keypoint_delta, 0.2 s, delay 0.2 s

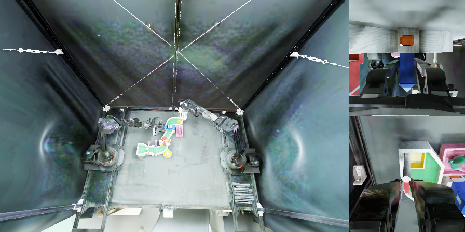R 66 1140 569, -19 98 3, -2 2 -100, 5. L -45 1160 472, 95 32 1, -1 0 100, 24. Camera 1226, 2 90 45, 100 -2 0

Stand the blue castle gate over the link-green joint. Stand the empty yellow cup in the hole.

R499500500500500534499501465 L500500500500499518500499482
